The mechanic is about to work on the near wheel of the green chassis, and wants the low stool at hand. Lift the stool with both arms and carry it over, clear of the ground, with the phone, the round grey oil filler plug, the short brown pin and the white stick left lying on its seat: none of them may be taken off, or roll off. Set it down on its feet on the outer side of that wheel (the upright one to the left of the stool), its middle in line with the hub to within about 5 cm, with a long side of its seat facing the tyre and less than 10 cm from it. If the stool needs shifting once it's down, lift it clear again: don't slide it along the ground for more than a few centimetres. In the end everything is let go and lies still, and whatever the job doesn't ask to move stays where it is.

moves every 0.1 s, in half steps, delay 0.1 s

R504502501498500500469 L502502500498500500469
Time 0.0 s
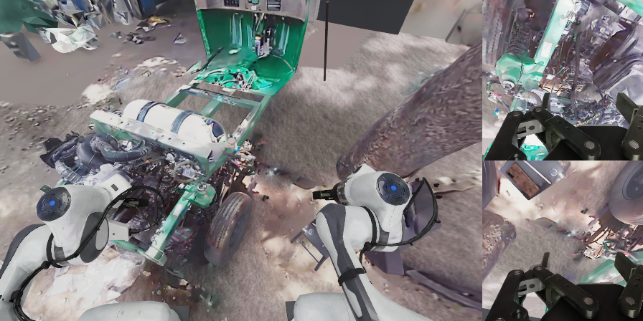C550 R577672348500588547400501498088e566626198 L399669342496587548400496499088e417627193

R505502503499500498469 L504502499498502500469
R524510510493502494471 L521508499492508500469
R543518519486502488487 L535514499485512500485
R576528534479502478500 L566524500473522501500
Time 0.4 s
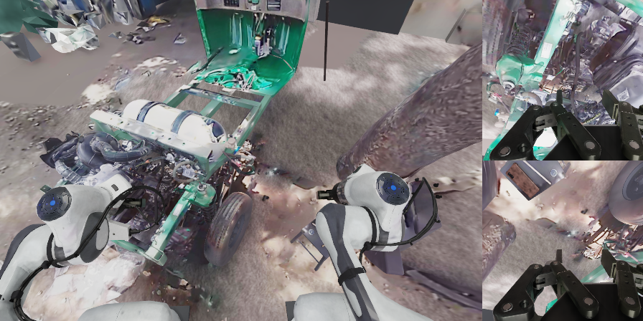C550 R578673348501589546400502498057e566624200 L400670342496588547400496500057e416626194

R605534549470502470500 L588530504465530499500
R628538563464500462500 L611532509457534498500
R642542575459500457500 L624534515451536496500
R646542582458498454500 L633538519448532493500
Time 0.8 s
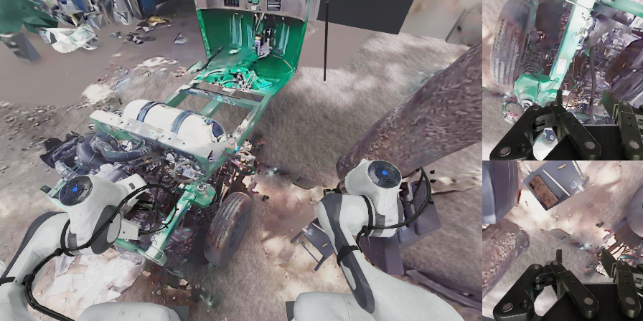C550 R593679352515593533401517498057e564614213 L413677340501595531401497514057e412620201

R643542586458494452500 L639540523446530493500
R640540585459490450500 L642544525447524491500
R636538582459488450500 L645546528449520489500
R631536578459486450500 L649550529452512486500
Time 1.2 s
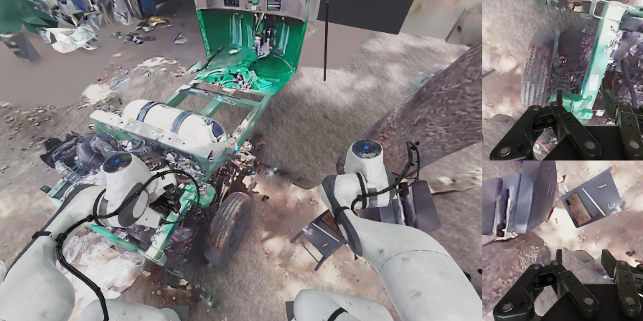C550 R613686362536592515408538490057e564603237 L433685342507599507404505527057e409608219

R627534575461486451500 L651552530454506484500
R623534570461484449500 L654554528459498483500
R618534565461484449500 L654556528463492482500
R611534559464482448500 L654558526468488482500
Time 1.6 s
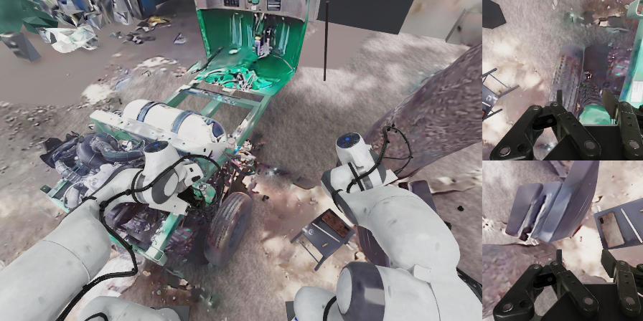C550 R631693370558582502422556472057e566600259 L455695345515598487405518527057e413601240

R606536555466482448500 L652562528472484479500
R598538552466480448500 L651566532479478476500
R594540546466478448500 L649570531484474475500
R586544542468474449500 L647574529488472472500
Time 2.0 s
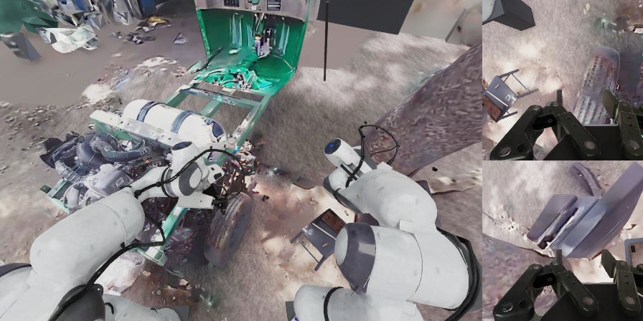C550 R646700375577564495443566451057e571602275 L477706348528593477407532516057e419600257

R579546537470472449500 L646576526491470471500
R569552528470470449500 L640578525495468470500
R563554522471468450500 L637582522498468468500
R552560513471466451500 L629586518502468468500
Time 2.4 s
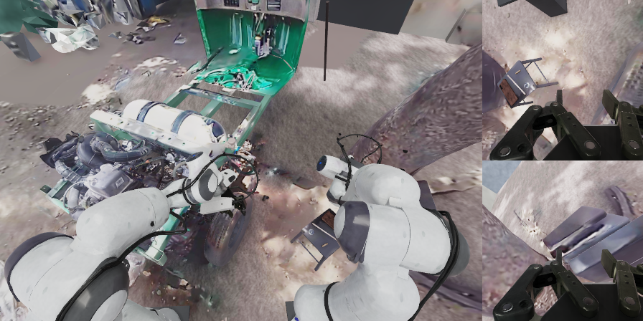C550 R657708379591541500470567432057e575606288 L498717351546587480412547500057e425602269

R545566503472464454500 L624590515504470468500
R535572490472460454500 L617594511508470467500
R527574484474458454500 L613596510510468468500
R517578475476456457500 L611598509512468468500
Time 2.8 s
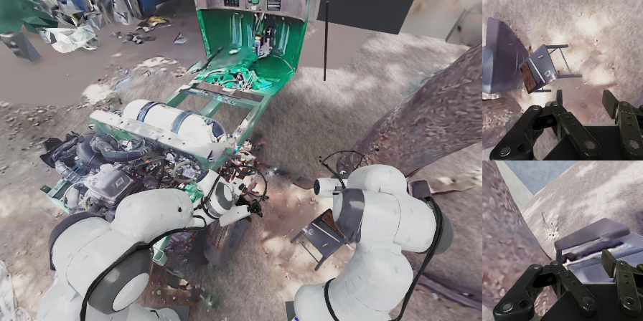C550 R664719378597520513500558418057e579612299 L517731353564577492423563486057e433606280

R507580473478454457500 L611600511514470468500
R496584468479452460500 L611596518517470467500
R489558479486464472500 L583570523514480477500
R485562476486464472500 L582574525514478477500
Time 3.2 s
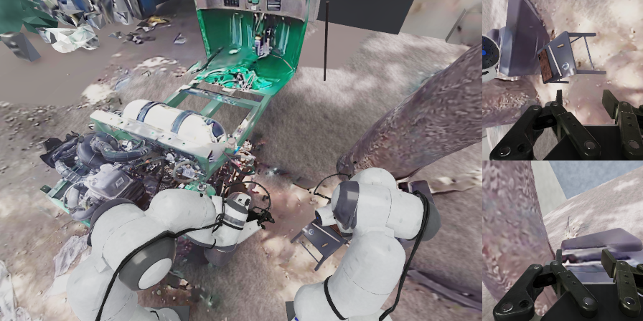C550 R666733372594503534530542414057e583620309 L533746351577564509439576480057e442614292

R480564474487458470500 L588578528517474473500
R476578463486450467500 L602588522521470466500
R470598447486446467500 L608600515521472464500
R465608442487444468500 L608610515523472465500
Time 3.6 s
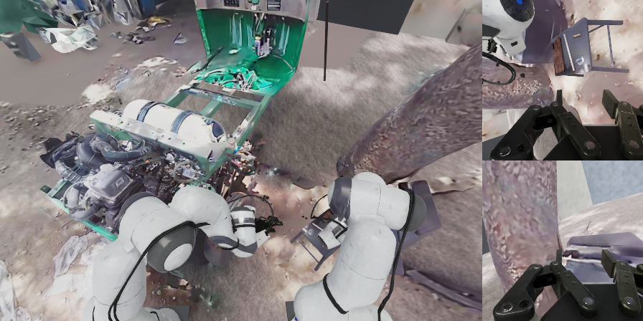C550 R664743366584492554554527421057e586633320 L546757352584548526457588479057e452626301

R459612442487442470500 L603614518525470465500
R455616443489442470500e468702612 L600614519527470466500
R453612443490442475500e450722599 L595610516527470466500
R449610450492440475500 L593608515527472468500e515698597
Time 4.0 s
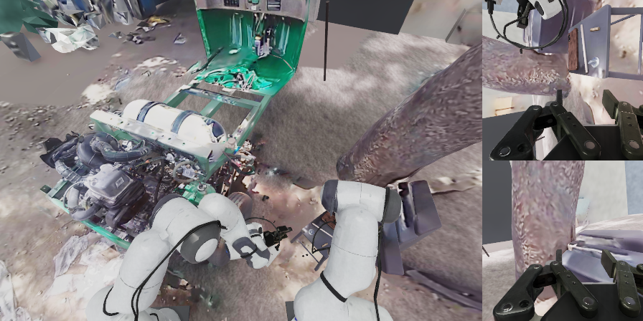C550 R660757355569485571572515432057e587653331 L559771351587530540475595484057e460643309

R447604464491442477500 L582598517526472469500
R453598464495446480500e450722529 L571586530522470469500
R465584466495454486500e454692509 L555572536519472474500e492680548
R472566470497460489500 L550562529518476478500e493660527
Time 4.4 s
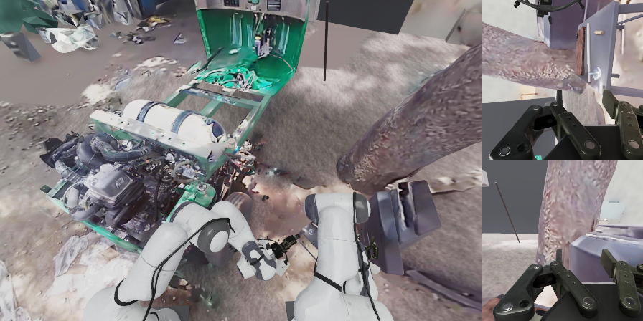C550 R653772348548483586588503452057e582682338 L570785350585511552491599493057e464667318

R478544480501470490500 L542542521515482483500
R483526487502478492500 L535526517512486486500
R489510493503486497500e468558494 L523512514509492490500e471576517
R495498497502492499500e466536496 L518500511508496494500e461558523
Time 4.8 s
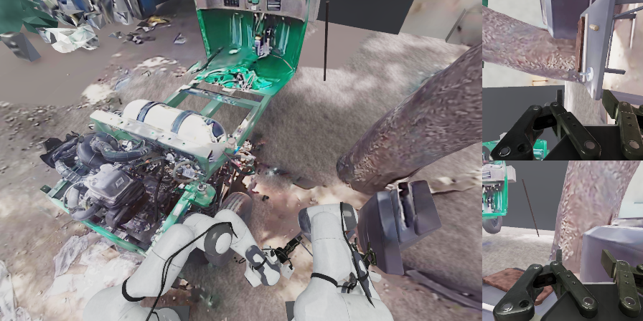C550 R651780345536482592593498463057e579698337 L575792352581503559498600497057e463684320

R496490501502494499500 L512492511507498496500
R495488503 L503492513
R498488500 L502492509
R501488496 L506492501
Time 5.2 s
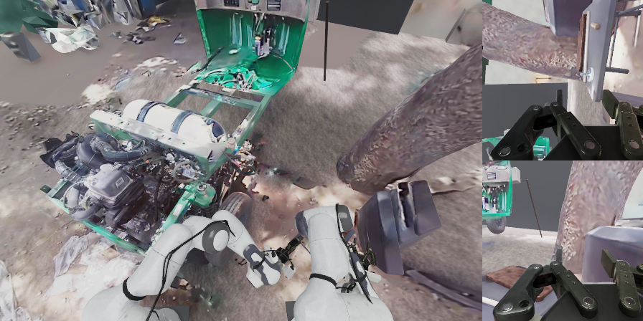C550 R650779346534481592594498465057e577701337 L575792353580501560500600499057e461688322

R501492496 L509490498
R499496496 L507494498
R497498497
R497498497
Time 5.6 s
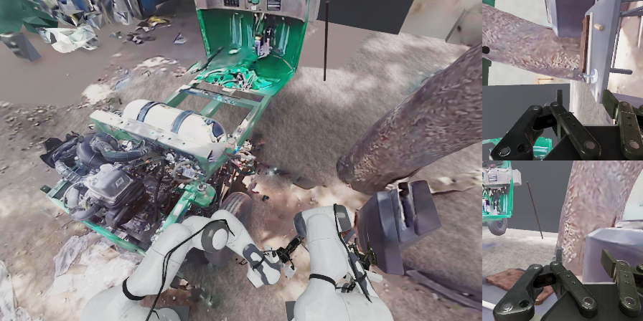C550 R650778345533481592594498466057e576702337 L576791353580500559500600500057e460689322

L498504501
hold
hold
hold
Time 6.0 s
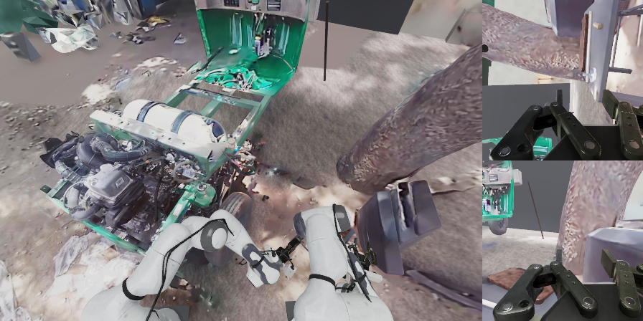C550 R650779345533481592594498466057e576702337 L576791353580500559500600500057e459690322

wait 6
R498504500
R499510496498500501500
R497530487493502502500
R496550476489502503500
R492584465479506503500
R490612456470508503500
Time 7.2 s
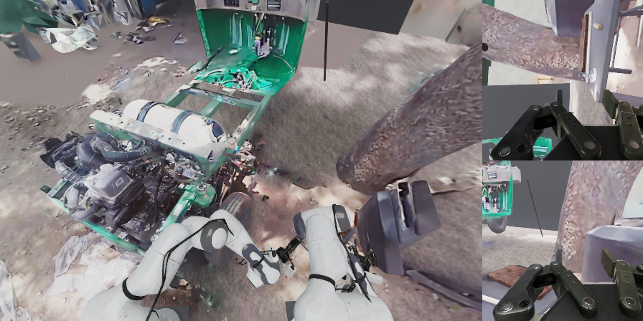C550 R650781342535484592593498464057e575704336 L576791353580500559500600500057e459690322

R487634453463512501500
R486646459457514498500
R486640472460512496500
R488628483462510497500
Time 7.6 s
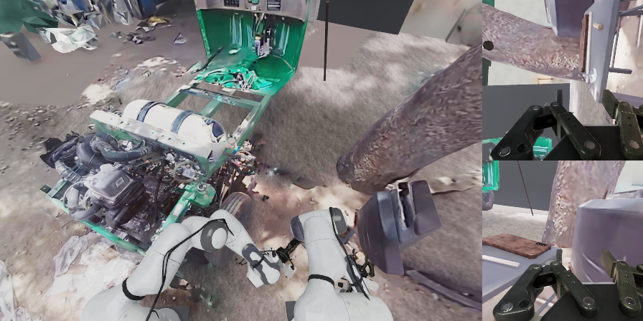C550 R650798334543502590590493457057e573707336 L576791353580500559500600500057e459690322

R491602494470506497500e487520493
R492582498476504496500e493516494
R491560504484500496500
R491546504488498497500
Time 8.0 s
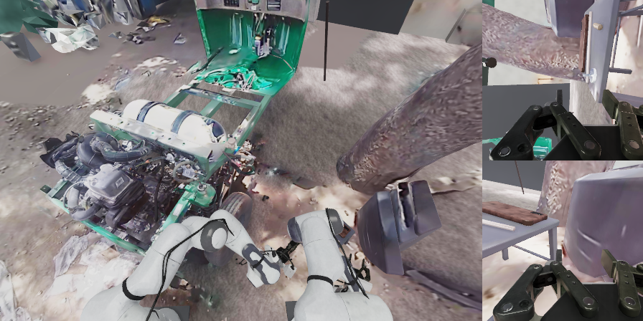C550 R649807332548511587588488454057e570709335 L576791353580500559500600500057e459690322

R493538504492498498500
R493534504492496498500
R493534504493496496500
R492532506495496497500
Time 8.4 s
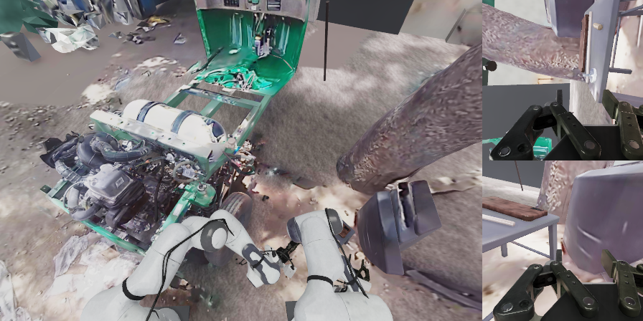C550 R649808332548512587588487454057e570709335 L576791353580500559500600500057e459690322

R492530506494496499500
R495522503
R500512500
R502504499
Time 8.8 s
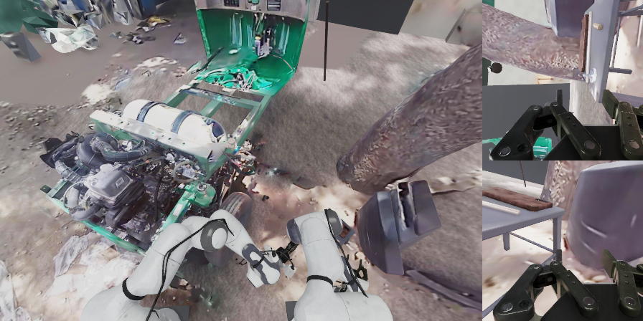C550 R648812333546514588589485456057e570711335 L576791353580500559500600500057e459690322

R504498499
R504496499
R504496499
R504494501
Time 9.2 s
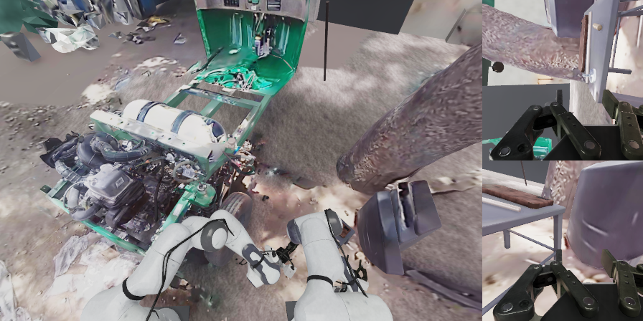C550 R648812333546514588589485456057e570711334 L576791353580500559500600500057e459690322

R504494501
R501494502
R501494504
R501494504
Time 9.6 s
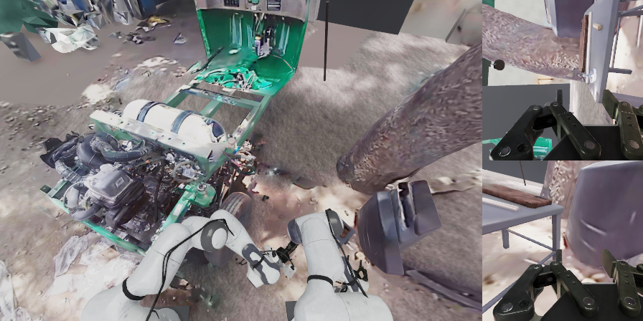C550 R648812333546514588588485456057e571711334 L576791353581500559500600501057e459690322

R499494504
R500494502
R500494502
R500494502
R500494502
R500496502
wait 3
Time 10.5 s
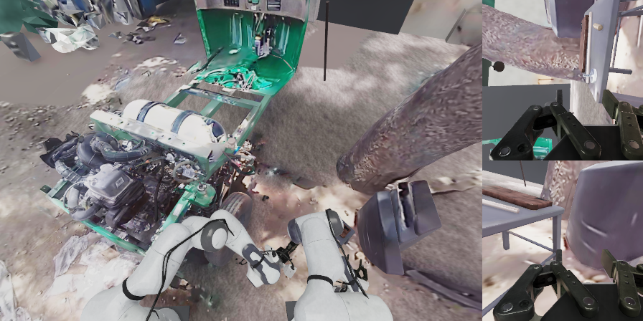C550 R648812333546513588588485456057e571710335 L576791353581500559500600501057e459690322

hold
R499498506 L501504502
R498500516500498502500 L503510503
R500504539500494502500 L509520506e487536503
R506506559497490503500 L515530508e485550500
R512512582497488503500 L523540516
R517520597495486503500 L528550521501496496500
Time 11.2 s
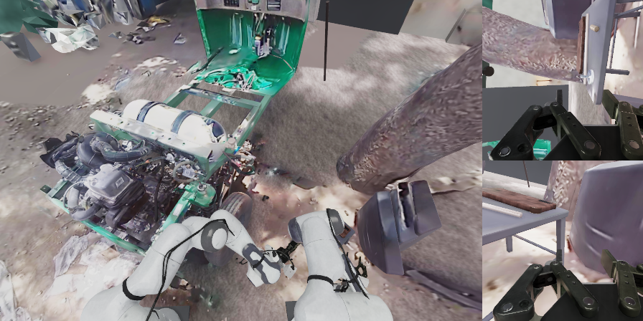C550 R650811341542514590590486460057e571708335 L578793353581502558498600499057e460692321

R518524608495486503500e459506500 L532552527501494496500
R515530613495484505500e453516497 L540552529501494496500
R511532610497484505500 L544544530501496496500
R509534603496484507500 L546536532e512578468
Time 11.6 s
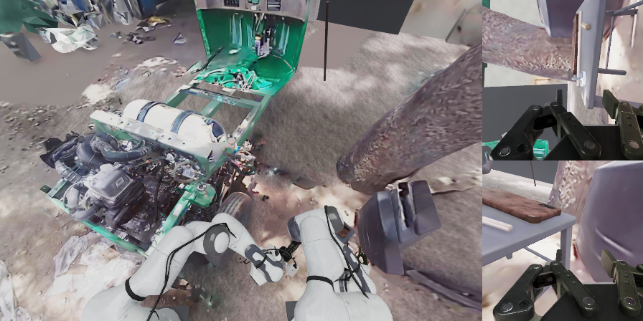C550 R653812354538516591592485464057e570706336 L582798356580502559498600500057e461697319

R511534587498488508500 L541528533501496496500e509570471
R512534575498492508500e474534487 L535524534500496494500
R508534558500494506500e474536487 L524522529500496494500
R500534548500494508500 L517522523
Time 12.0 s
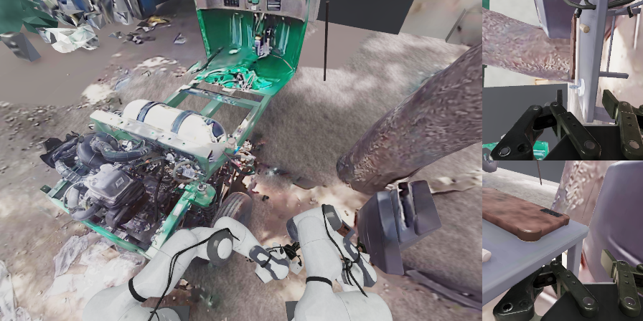C550 R657813366535517592593485467057e569706336 L588799359580502560498600500057e464702316

R492534533500494508483 L510520517499498496482
R490534522500494508483 L505520514499498496482
R488532516498494508480 L501518511499498496478
R487530511499494506494 L499518510499498496492
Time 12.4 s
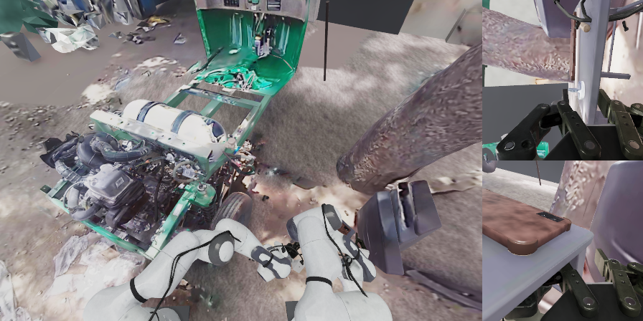C550 R658814369536516592593486467040e569706336 L589800361580501560498600501039e465704315

R487530509499494506500 L498518508
R490528506500494506500 L498516508
R490528506500494506500 L496514507
R491526504500494506500 L495512505
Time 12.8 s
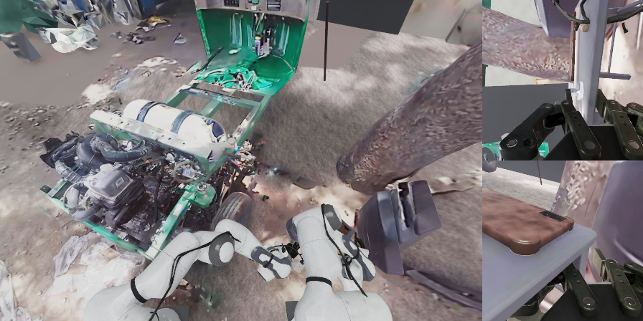C550 R657815370534517592594487468035e568707336 L589801361580500560499600500035e465706314

R492524500 L495508505
R495516495 L497502503
R502506492 L497496503
R504498493 L500494502
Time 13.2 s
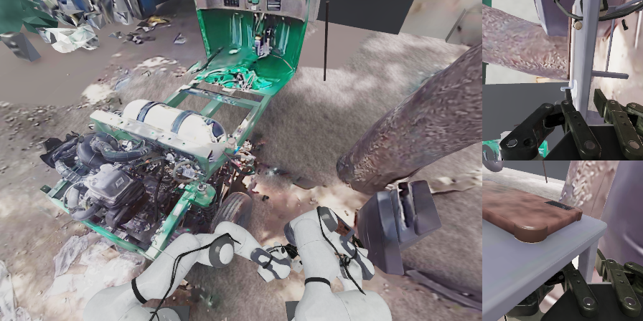C550 R655818370531518593595489471035e566710335 L589802362579500561500600500035e464709313

R505494497500504498465 L498494500500502500465
R504492501500504498465 L499496498500502502465
R502492500500502498467 L499498496500502502465
R500494502500502500478 L499498496500502502480
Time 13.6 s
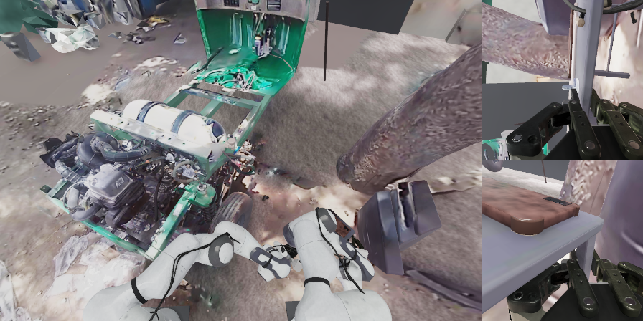C550 R656819370532518593595488470022e565712334 L589803362579500561500600500013e464709314

R500494502500502500478 L500494498500500500486
R500494502500502500478 L500494498500500500486
R500494502 L500494498500500500486
R500494502 L500494498
R501494502 L500494498
R500494502 L500494498
R500494502 L500494498
R500490502 L500490498
R500486502502502500490 L500486498502500500490
R500476502504502499490 L499476498504500501490
R500464502506502500490e488486505 L499466498506500501490
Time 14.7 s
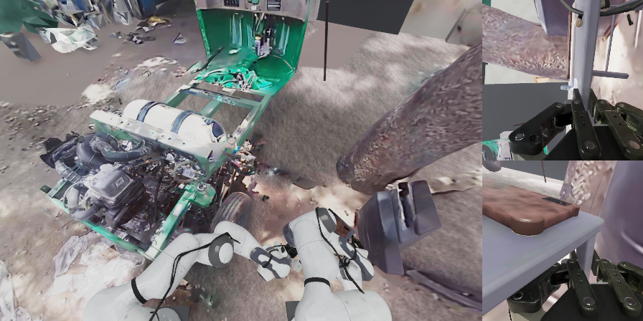C550 R656819370532518593595488470022e565711334 L589802362579500561500600500013e464708314

R500450502508502500490e486480507 L499454498508500500490
R501434502512500501490 L500440498512500501490
R501424502514500501490 L502430499514500501490
R505414503516502500490 L504420499516500500490
